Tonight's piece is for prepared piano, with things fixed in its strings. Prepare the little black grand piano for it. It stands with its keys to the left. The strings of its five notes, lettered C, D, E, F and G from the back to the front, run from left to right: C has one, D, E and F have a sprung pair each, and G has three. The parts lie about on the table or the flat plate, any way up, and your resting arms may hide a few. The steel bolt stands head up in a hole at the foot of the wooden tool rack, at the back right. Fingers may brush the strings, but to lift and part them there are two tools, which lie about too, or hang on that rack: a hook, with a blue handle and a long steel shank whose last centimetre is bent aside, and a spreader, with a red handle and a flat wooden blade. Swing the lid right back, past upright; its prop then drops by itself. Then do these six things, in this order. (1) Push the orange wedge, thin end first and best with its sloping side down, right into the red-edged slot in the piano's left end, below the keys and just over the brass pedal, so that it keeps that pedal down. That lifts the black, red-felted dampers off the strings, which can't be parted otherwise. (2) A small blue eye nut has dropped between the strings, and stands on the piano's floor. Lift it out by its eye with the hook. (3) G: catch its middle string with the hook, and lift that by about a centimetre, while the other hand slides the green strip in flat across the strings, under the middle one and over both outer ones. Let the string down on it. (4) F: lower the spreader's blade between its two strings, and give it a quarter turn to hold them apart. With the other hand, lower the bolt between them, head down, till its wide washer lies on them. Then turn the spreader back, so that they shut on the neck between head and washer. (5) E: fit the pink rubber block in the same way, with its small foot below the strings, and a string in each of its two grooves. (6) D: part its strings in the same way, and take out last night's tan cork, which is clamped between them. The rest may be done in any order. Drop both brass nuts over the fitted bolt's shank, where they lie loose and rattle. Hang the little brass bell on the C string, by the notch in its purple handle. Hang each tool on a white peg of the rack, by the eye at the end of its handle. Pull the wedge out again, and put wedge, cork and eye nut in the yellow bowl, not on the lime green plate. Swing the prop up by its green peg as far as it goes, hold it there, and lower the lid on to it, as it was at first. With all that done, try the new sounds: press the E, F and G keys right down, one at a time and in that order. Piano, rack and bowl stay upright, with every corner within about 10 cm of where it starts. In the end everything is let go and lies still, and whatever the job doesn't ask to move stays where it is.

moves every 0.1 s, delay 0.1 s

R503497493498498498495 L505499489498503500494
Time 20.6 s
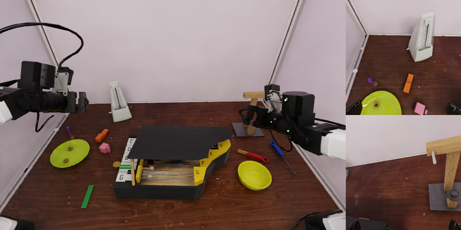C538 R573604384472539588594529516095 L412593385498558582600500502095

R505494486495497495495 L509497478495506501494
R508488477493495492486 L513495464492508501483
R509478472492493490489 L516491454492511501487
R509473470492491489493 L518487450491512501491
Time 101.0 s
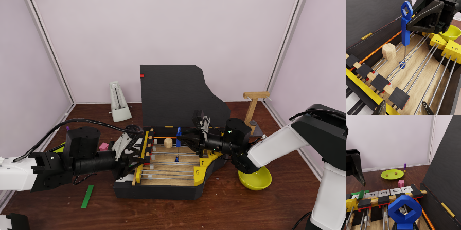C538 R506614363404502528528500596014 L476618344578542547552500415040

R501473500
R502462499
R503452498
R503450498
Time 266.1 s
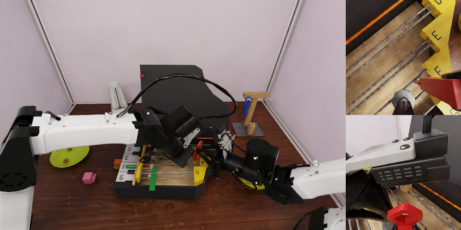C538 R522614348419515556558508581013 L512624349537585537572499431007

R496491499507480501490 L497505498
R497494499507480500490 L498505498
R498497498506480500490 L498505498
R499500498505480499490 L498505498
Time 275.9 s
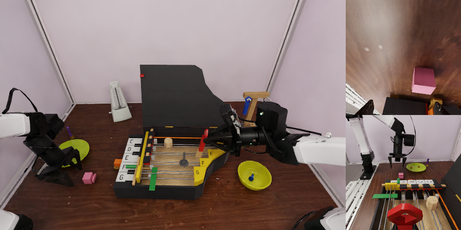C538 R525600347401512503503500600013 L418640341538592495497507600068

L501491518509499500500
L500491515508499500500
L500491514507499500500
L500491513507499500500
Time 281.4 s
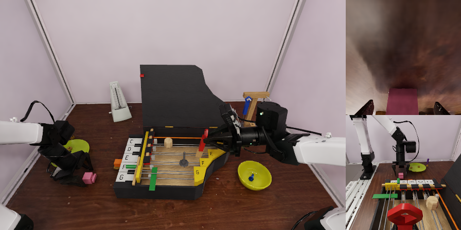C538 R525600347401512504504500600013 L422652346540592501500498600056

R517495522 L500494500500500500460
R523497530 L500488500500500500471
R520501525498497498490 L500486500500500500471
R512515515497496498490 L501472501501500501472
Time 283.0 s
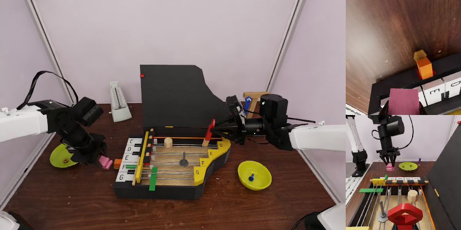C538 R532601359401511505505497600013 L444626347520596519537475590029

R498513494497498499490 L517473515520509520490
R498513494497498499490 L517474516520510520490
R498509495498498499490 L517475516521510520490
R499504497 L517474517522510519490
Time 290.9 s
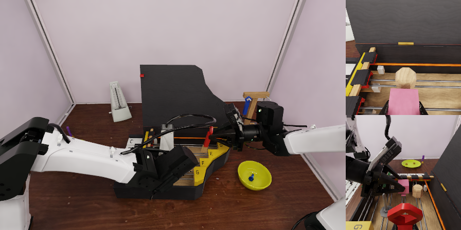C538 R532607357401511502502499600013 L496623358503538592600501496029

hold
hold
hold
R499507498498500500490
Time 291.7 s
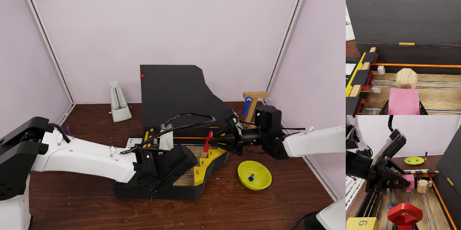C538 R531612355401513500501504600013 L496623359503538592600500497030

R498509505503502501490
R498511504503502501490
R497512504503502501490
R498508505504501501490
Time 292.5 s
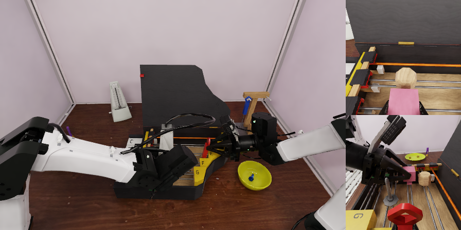C538 R530618355401512501501504600013 L496623359503539592600500496030

R499494505503510501490
R500493505502518501490
R501489507502524502490
R501486507502528502490
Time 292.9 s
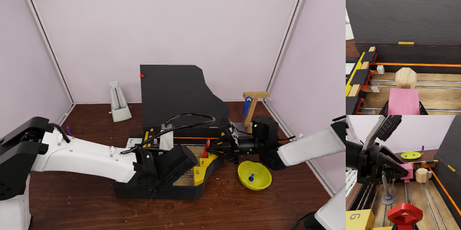C538 R530620354402514511512505599013 L496623359503539592600500496030

R502486509500529503490
R504490514497532502490
R507494520495536501490
R511494526495540502490
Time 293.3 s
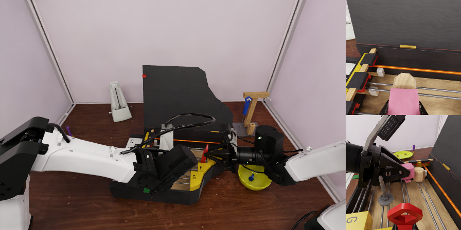C538 R528620348404516524525505597013 L496623359503539592600500496030

R514494531494543502490
R515488535495543504490
R516483540496544505490
R518478544497545506490
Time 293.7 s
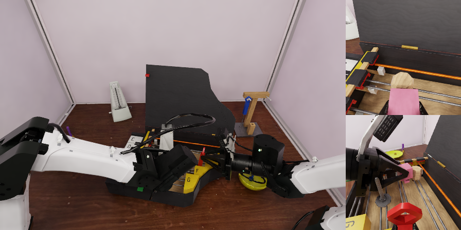C538 R525620346411519541543506590014 L495623359503539592600500497030

R519474545498545508490
R521478546497545508490 L502499499
R521481545497544507490 L502499499
R522481544497539508490 L503499498
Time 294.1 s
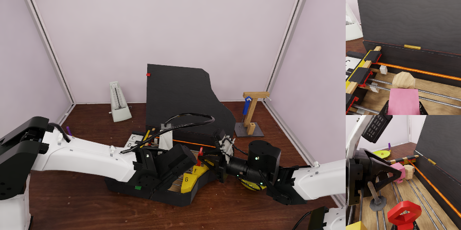C538 R523620346420521556558505581016 L494624360502539592600501498030

R523481542498539508490 L503499498
R524481540498539509490 L504499498
R524481539498542508490 L504499497
R524481539498543508490 L505499497
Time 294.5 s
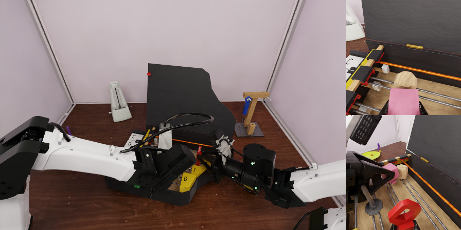C538 R523620347427522564567507574017 L494624360501539592600501498030

R525481538499543508490 L505498497
R526481536500543508490 L505498497
R527481534501543508490 L506499496
R527481533501544507490 L506499496
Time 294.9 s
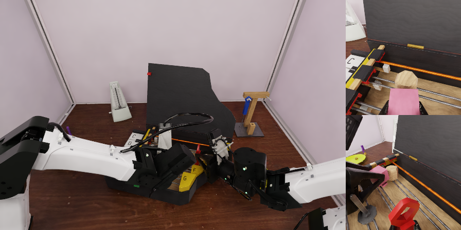C538 R522620348440525576579509560018 L494624360501539592600502499030

R528481532501544507490 L506499496
R528481530502544506490 L506499496
R528481527503540506490 L506499496
R528480525504537506490 L506499496
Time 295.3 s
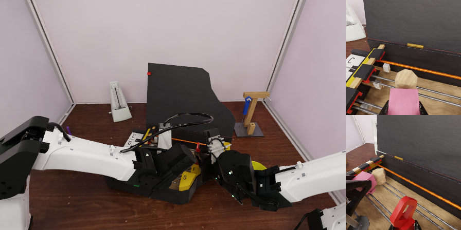C538 R522620350458528586591510541018 L494624360501538592600502499030

R530482523505530506490 L506499496
R531484522506525505490 L506499496
R530483522507522504490 L506499496
R529483521507521503490 L506499496
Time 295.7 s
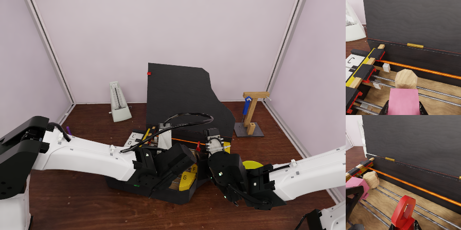C538 R522620351464529589593513533018 L494624360501538592600502499030

R529483521507521502490 L506498496
R529483521508521502490 L506498497
R529483521508521501490 L506499497
R529483521508520501490 L506499497
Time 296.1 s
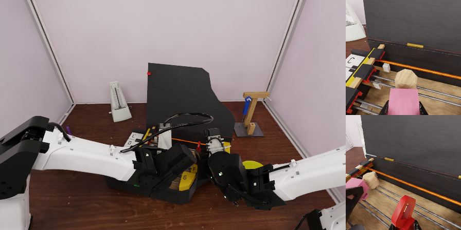C538 R522620351464529589593514533018 L494624360501539592600502499030

R529483521508520501490 L506499497
R529483521508520501490 L506498497
R529483521508520501490 L506499497
R529483521508520501490 L506499497
R528483521508520501490 L505499497
R528483520508520501490 L505498497
R525484517507519501490 L503498498
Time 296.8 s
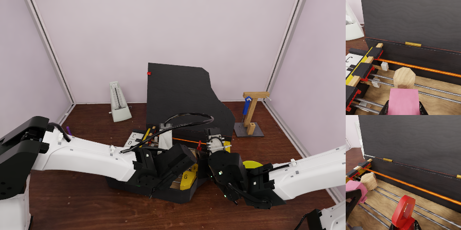C538 R524620353466529590594514531018 L496624359503539592600499497030

R523484514507517501490
R522484513507516500490 L498498501
R522484512507516500490 L498498502
R522483512507516500490 L497498502
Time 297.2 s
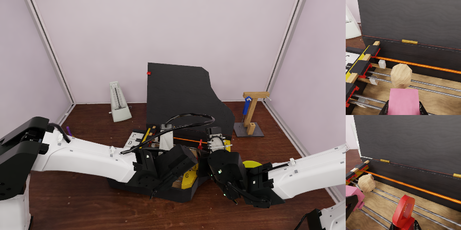C538 R524620353468529590594515529018 L496624359504539592600499496030

R522483512507516500490 L497498502
R522484512507516500490 L497498502
R522484512507516500490 L497498502
R522483512507516499490 L497498502
R521483512507515499490 L497498502
R522484512507515499490 L497498501
R522484512508515499490 L497498501
R500500500500500500490 L497498502
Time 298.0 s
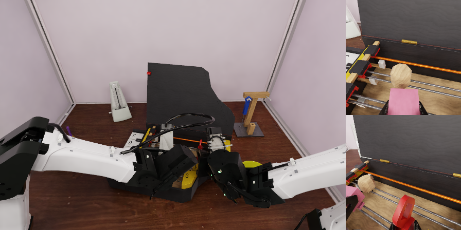C538 R524620353468529590595515529018 L496624359504539592600499496030

L497498502
L497498501
L497498502
L497498501
R500500500 L497498502
L497498501
L497498501
L497499502
L497498502
L497498501
L497498501
L497498502
L497498502
L497498501
L497498501
L497498501
L497498502
L497498502
L497498501
L497498501
R501498502 L496497502
R502496503 L495495502
R503491504 L494491502
R503486505 L492488503
R504482505 L491485503
R504477506 L489482504
R505473506 L489483503
R506468506502501502490 L489486503
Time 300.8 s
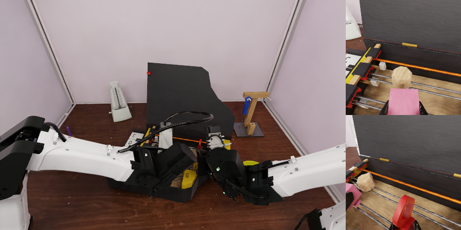C538 R525618355470531590595514527018 L495620359505539592600497496030

R505466505502501503490 L491491503500499503490
R500472499500497501490 L492494503500499503490
R497476497500495499490 L492496503500499503490
R497477495499495499490 L493496503500499503490
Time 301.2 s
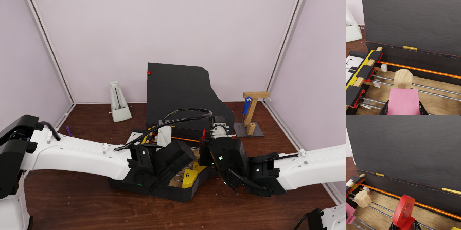C538 R527611358473528592596515523018 L495619359505539592600497496030

R495481494499494499490 L493496503500499503490
R493483492499493499490 L493496503500499503490
R493486491499492499490 L493495503500499503490
R492486491498492499490 L493495503500499503490
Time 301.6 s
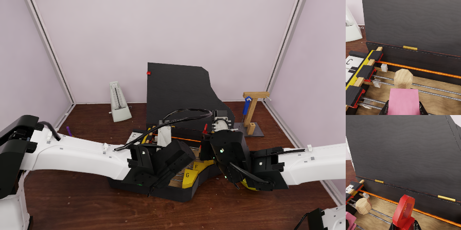C538 R527607358475528593597514522018 L495619359505539592600497496030

R492484491499492500490 L493495503
R491485491499492501490 L494495503
R492486491499492501490 L495495504
R492486491499492500490 L495495504
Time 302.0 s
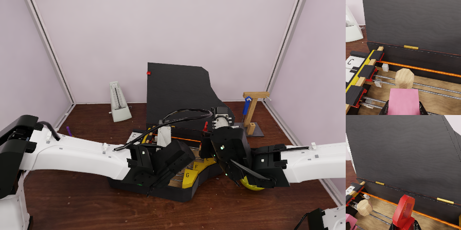C538 R528604358475528593597514522018 L495619358505539592600498496030

R492486491499492501490 L495495504
R492487491499492501490 L495495504
R492490491499492501490 L495495504
R492492491499492500490 L495495503
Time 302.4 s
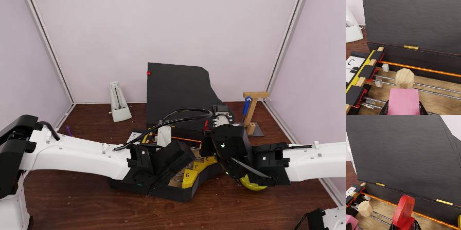C538 R528603358475528593597514521018 L494619359504539592600499496030

R491492491499492501490 L496496503
R491492491499492501490 L498497502
R491492491499492501490
R491492491499492501490
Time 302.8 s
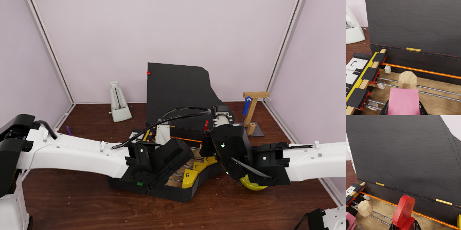C538 R528603358475528593597514521018 L493618359504539592600499496030

R491492491499492501490
R491492491499492501490
R491491491499492501490
R491492491499492502490
R491495493499493501490
R491500494498494500490
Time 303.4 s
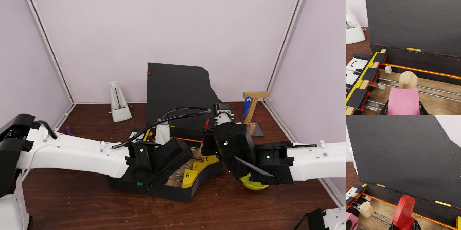C538 R528600358474527593596515522018 L493618359503539592600500496030

R491502494498494500490
R491502494498494500490
R491502495498494500490
R491502495498494500490
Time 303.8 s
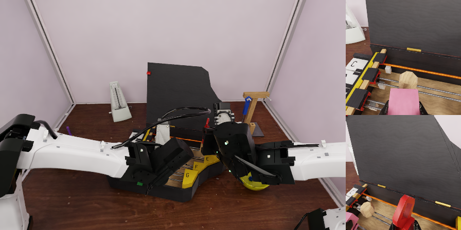C538 R528601358474528592596514523018 L493618359503539592600500496030

R491502495498494500490
R491502494498494500490
R491502494498494500490
R492501495499495501490
R493501496499495501490
R494500496499496501490
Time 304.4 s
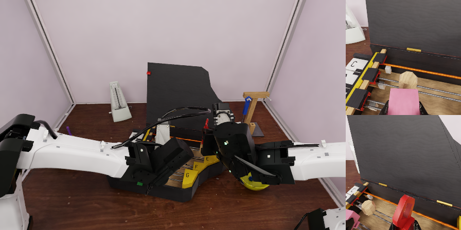C538 R527601358473529592596514524018 L493618359504539592600499496030

R494500496499496501490
R494500496499496501490
R494500496499496501490
R494500496499496501490
R495500496500496501490
R495500496500496501490
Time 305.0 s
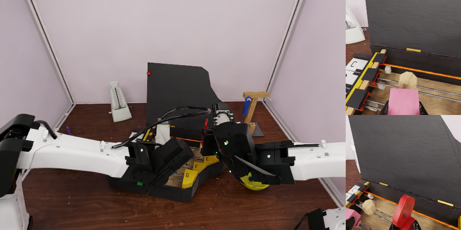C538 R527601357472529592596514525018 L493618359504539592600499496030

R496500497500497501490
R496500497
R496500497
R496500497
R496500497
R496500497
R497500497
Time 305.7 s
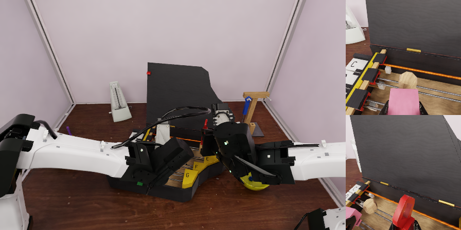C538 R527601357471529591595514526018 L493618359503539592600499497030

R497500497
R498500498
R499501498
R499501498
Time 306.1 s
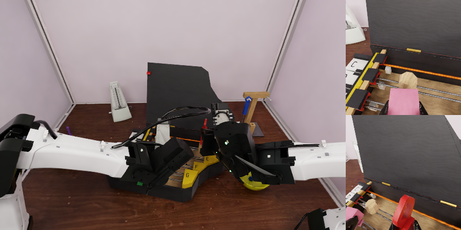C538 R526601357470529591595515527018 L493618359503539592600499497030

R499501498
R499501498
R499501498
R499501498
R496502497502498499490 L500500500500503500490
R493503495505498498490 L500500500500505500490
R488506496511497496490 L500500500500511500490
R485510497515498493490 L500501500499515499490
R490511501513500493490 L502501499499514498490
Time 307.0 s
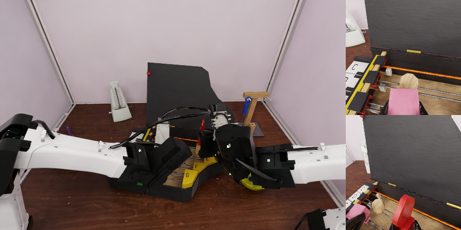C538 R523601355465522591594513533018 L491618360506538592600503492030

R490509503514501493490 L507499500499516497490
R493503503514501496490 L510500498499517496490
R493503502514501496490 L509504497498517497490
R495505501511502496490 L509503497498514497490
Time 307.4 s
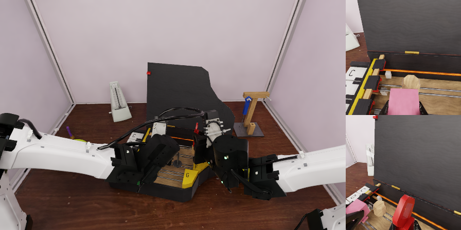C538 R519603355464512593593502536018 L491617361517538591598503481030

R495504501510502496490 L510500497499517496490
R496503502509502497490 L509501496499520497490
R498506502506502497490 L507502496499524497490
R500508501504502497490 L509499497499525496490
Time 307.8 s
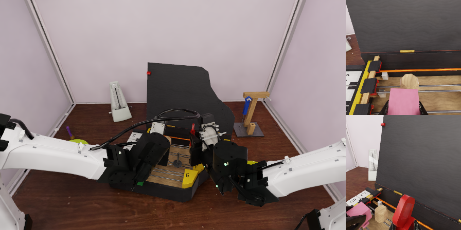C538 R517602355464505593593499536018 L490618361526540588595504471030

R502507501502502497490 L513497496499527496490
R503508500501502497490 L515497493499528496490
R503511501499502497490 L515498491499530496490
R503513501499502496490 L514498490500530496490
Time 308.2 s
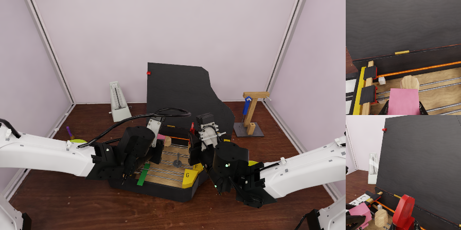C538 R516601355464502593593499536018 L489617363543541580587503451030

R502514500499501496490 L514498490500530496490
R502513500499501496490 L515497489500530495490
R502514500499501496490 L515496488500527495490
R502513501498501497490 L514496486501524495490
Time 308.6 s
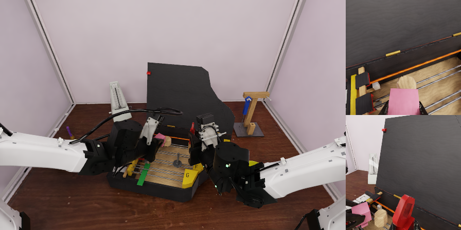C538 R517601355464502593593498536018 L489618364556542571578502438030

R502513501498501497490 L513496485501519495490
R502513501498501497490 L512496485501515495490
R502513501498501496490 L510496488501511495490
R502513501498501496490 L508496489501509495490
